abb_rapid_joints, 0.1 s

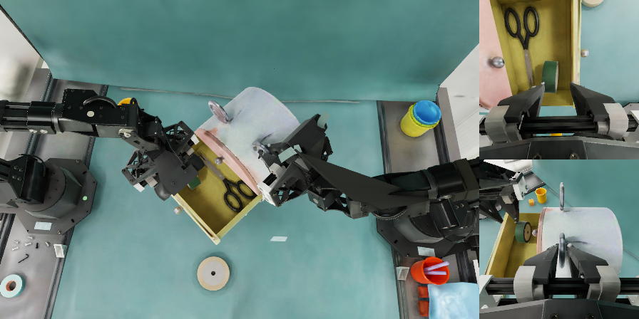R joints 14 -13 29 -61 52 85, 50 -67 272, 56 63 -54, 74 -67 0, 9. L joints 7 -9 21 -6 68 53, 28 125 206, -6 -19 -98, -71 70 -9, 40. Camera -202 -29 873, 37 2 -93, 6 -100 0
T_ROB_R: MoveAbsJ [13.6,-13.2,29.1,-60.7,52.4,85.1], vmax, fine, tool0;
T_ROB_R: g_MoveTo 9.4;
T_ROB_L: MoveAbsJ [7.2,-9.3,20.6,-5.6,67.7,53.3], vmax, fine, tool0;
T_ROB_L: g_MoveTo 40.3;

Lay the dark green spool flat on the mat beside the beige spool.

T_ROB_R: MoveAbsJ [13.4,-12.8,29.2,-59.6,52.8,84.3], vmax, fine, tool0;
T_ROB_R: g_MoveTo 0.0;
T_ROB_L: MoveAbsJ [8.2,-8.2,20.7,-6.1,66.5,54.5], vmax, fine, tool0;
T_ROB_L: g_MoveTo 41.6;
